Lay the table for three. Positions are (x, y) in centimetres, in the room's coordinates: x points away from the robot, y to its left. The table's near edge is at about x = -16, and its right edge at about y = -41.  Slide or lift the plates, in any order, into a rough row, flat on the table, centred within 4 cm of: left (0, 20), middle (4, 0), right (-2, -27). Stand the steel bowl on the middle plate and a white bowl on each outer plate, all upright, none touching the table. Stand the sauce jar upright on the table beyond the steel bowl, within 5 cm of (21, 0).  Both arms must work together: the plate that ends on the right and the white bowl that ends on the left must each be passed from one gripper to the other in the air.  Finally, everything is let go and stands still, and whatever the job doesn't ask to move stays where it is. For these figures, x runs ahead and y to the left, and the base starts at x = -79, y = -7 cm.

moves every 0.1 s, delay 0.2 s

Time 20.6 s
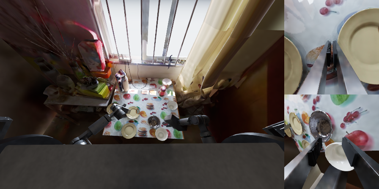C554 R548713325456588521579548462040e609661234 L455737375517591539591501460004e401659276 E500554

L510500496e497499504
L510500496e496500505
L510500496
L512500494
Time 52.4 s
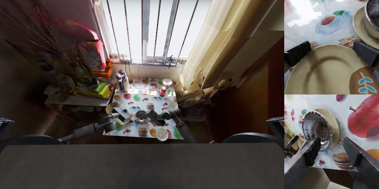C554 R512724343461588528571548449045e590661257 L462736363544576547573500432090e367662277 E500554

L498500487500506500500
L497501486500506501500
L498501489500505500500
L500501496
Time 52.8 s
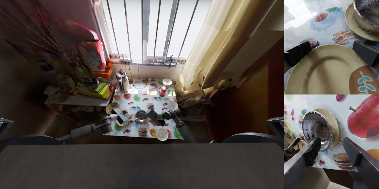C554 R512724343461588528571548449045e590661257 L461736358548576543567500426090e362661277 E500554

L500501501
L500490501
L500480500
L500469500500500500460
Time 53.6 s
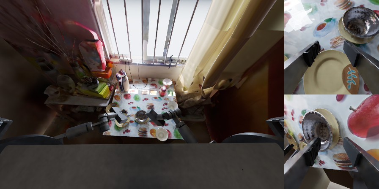C554 R512724343461588528571548449045e590661257 L460720357549577542566500424049e355659280 E500554

L471465507
L471465507
L472465506
L484480504
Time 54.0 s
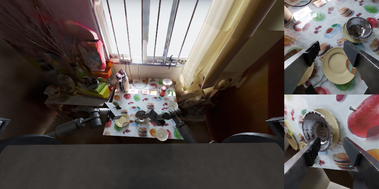C554 R512724343461588528571548449045e590661257 L448705360549577542566499424049e345656283 E500554

L496495502
hold
hold
L497502502499499500500e500500498
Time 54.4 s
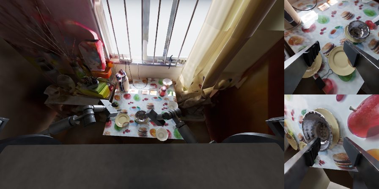C554 R512724343461588528571548449045e590661257 L444700361549576542566500425049e340654284 E500554

L489507506496496499500e500501496
L479514511491491497500e500502494
L470520515487488495500e500503492
L463523515484485493500e500504489
L459525513481482490500e501505487
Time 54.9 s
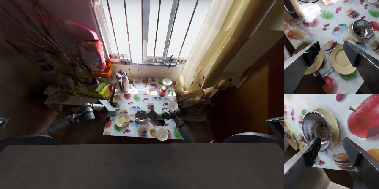C554 R512724343461588528571548449045e590661257 L435705365547579538574488433049e340655282 E500554

L458525510479481487500e501505485
L458523506479480483500e502505484
L461520502480478481500e502506482
L464517500481478479500e503505482
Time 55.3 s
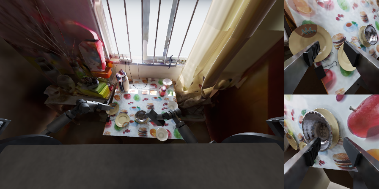C554 R512724343461588528571548449045e590661257 L418716369554579527582456464049e341657276 E500554

L468512499483479478500e503505483
L472507499485480478500e503504485
L475504500488482480500e504504486
L479502501491485483500e504503488
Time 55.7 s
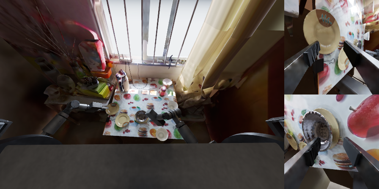C554 R512724343461588528571548449045e590661257 L404721369570566528568426504049e342659269 E500554

L484500500494489487500e502502490
L490500500497493493500e501501493
L496500500499497498500e501501496
hold
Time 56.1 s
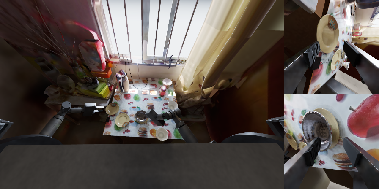C554 R512724343461588528571548449045e590661257 L397721369576555535550416522049e343660265 E500554

hold
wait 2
L503506501
L505511501
L506512502
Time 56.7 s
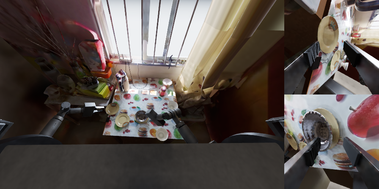C554 R512724343461588528571548449045e590661257 L397722369576555535550416523049e344660265 E500554

L506512502
L506512502
L506512502
L506512502
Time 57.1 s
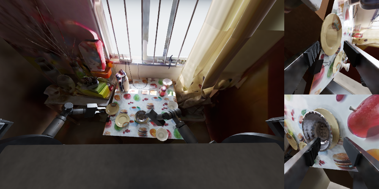C554 R512724343461588528571548449045e590661257 L399728370576555535550416523049e346661267 E500554

L505509502
L508505503
L512503505
L510501505
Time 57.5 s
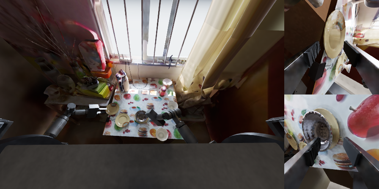C554 R512724343461588528571548449045e590661257 L402732371576555535550416523049e349662269 E500554

L505500503
L502500501
L501500500500500500460
L501500500500500500460
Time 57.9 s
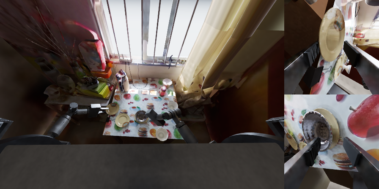C554 R512724343461588528571548449045e590661257 L405732372576555535550416523049e351662270 E500554

L501500500500500500474
L500500500500500500490
hold
hold
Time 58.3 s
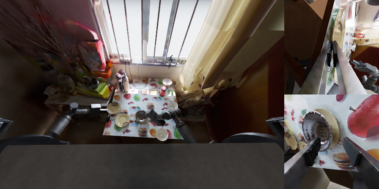C554 R512724343461588528571548449045e590661257 L405732372576555535550416523004e351662270 E500554

hold
L500495500
L500490500
L500478500
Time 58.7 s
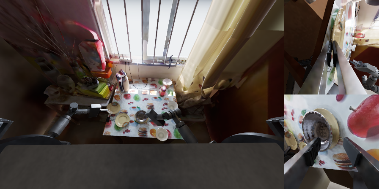C554 R512724343461588528571548449045e590661257 L405731372576554535550416523003e350662270 E500554

L500468500
L511466496
L522466492
L515481494
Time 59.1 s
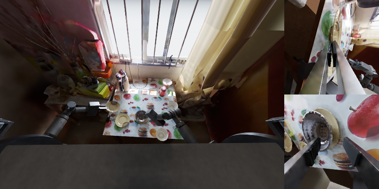C554 R512724343461588528571548449045e590661257 L407719372576555535550416523003e349662267 E500554

L504496498
hold
hold
R499500499e500500499
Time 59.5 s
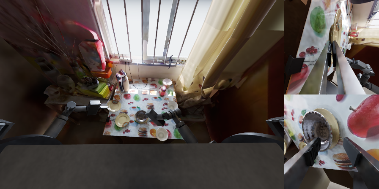C554 R512724343461588528571548449045e591661256 L411715371576555535550416523003e349662264 E500554

R497499495500498502500e502500496
R494498489499495506500e504501492
R493498485498494509500e506501488
R493496483499493510500e507501486
R493492483500493512500e508501483
R494488485501494514500e510500481
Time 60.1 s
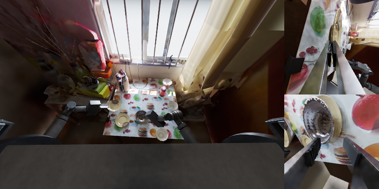C554 R508722337448582522569556455045e593661252 L411715371576555535550416523003e349662264 E500554

R498485488503495515500e511500480
R504482492505496516500e512499478
R509480496507498515500e512499478
R515479501508500514500e512498478
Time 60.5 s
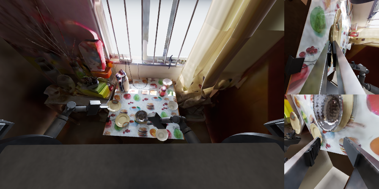C554 R507715332428566520557573463045e597661244 L411715371576555535550416523003e349662264 E500554

R520479505509502513500e512498479
R525479508510504512500e512497480
R529481509510505510500e511497481
R530484511509505508500e510497484
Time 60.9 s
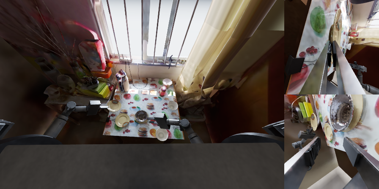C554 R515705334417547531540588474045e602660235 L411715371576555535550416523003e349662264 E500554

R529487510508506506500e508497486
R526490509507506504500e507497487
R520493506506504503500e505498491
R512496503503502501500e503499495
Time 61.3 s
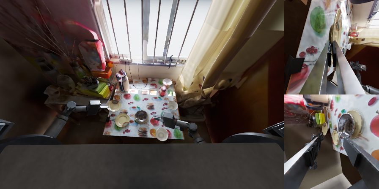C554 R527699339416534543529594483045e605659229 L411715371576555535550416523003e349662264 E500554

R505499501e502499498
hold
hold
hold
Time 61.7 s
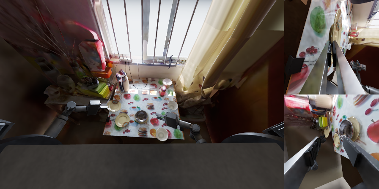C554 R530698340417532545528595485045e606659227 L411715371576555535550416523003e350662264 E500554

hold
L512502497500500499498e507502497
L543508488501500497498e524506489
L581511476502500495498e545509478
L610505464503500492498e562508468
L626490458504499490498e572503462
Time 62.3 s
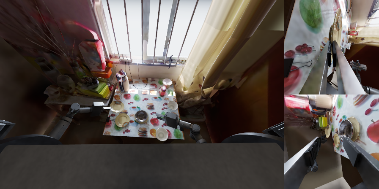C554 R530698340417532545528595485045e606659227 L429718366578551537547414521003e361663258 E500554

L628474457504498489498e574495460
L614462461504498489498e567489463
L588460469504498490498e553487470
L553471481503498493498e532490481
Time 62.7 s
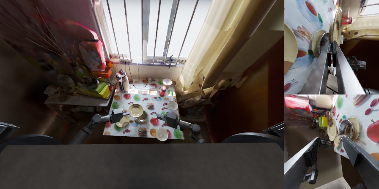C554 R530698340417532545528595485045e606659227 L480709350583536542533407516003e386663245 E500554

L520488492e512496492
L503497499
hold
hold
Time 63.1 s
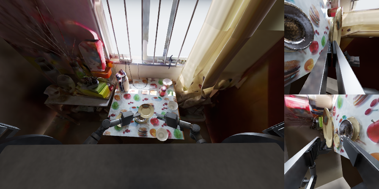C554 R530698340417532545528595485045e606659228 L493701345584530544527405514003e397660239 E500554

hold
R490504505e493501506
R471511515e481502518
R467510517e478502521
R483502509e489501510
R496499502
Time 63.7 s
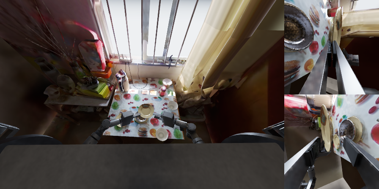C554 R521701344417532545528595484045e602659231 L493701345584530544527405514003e397660239 E500554

hold
hold
hold
R499500500500500500460
R500500500500500500460
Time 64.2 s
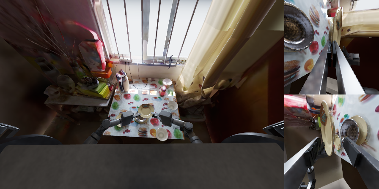C554 R520701345417532545528595485045e600660233 L493701345584530544527405514003e397660239 E500554

R500500500500500500479
hold
hold
hold
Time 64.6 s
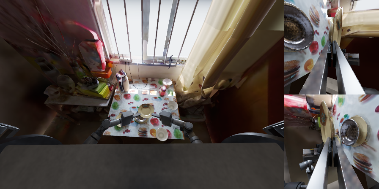C554 R520701345417532545528595485003e600660233 L493701345584530544527405514003e397660239 E500554

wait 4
L500500500500500500540
L500500500500500500540
L500500500499500500540
L500500500500500500518
L500500500500500500505
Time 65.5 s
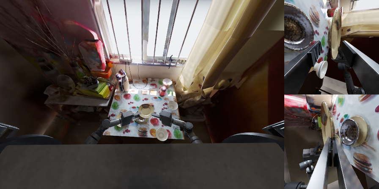C554 R520701345417532545528595485003e600660233 L493701345584530544527405514054e397660239 E500554

hold
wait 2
L486482493
L472464486
L468460483500500500480
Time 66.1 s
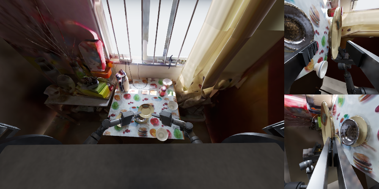C554 R520701345417532545528595485003e600660233 L491698344585530544527405514059e395660236 E500554

L468460483500500500480e471498478
L481478490500499500494e476501490
L495496496
hold
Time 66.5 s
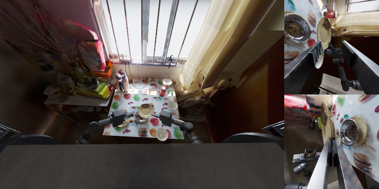C554 R520701345417532545528595485003e600660233 L479683338584530544527405514040e389659228 E500554

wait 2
R511506498500498499498e509502502
R541521494500493495498e534508510
R578534490498487490498e563511519
R604535488496484487498e581508525
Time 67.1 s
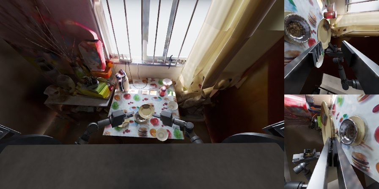C554 R527705343415534541531594486003e609661236 L479683338584530544527405514040e388659228 E500554

R613526489496484487498e585500526
R602514491496487488498e574494523
R567505495497492492499e547493514
R527501499499497497499e518496505
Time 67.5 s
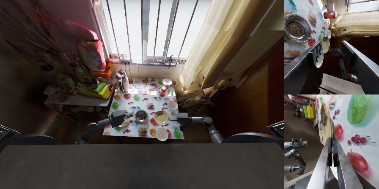C554 R570716338416551518550586490002e635662244 L479683338584530544527405514040e388659228 E500554

R505500500
hold
hold
hold
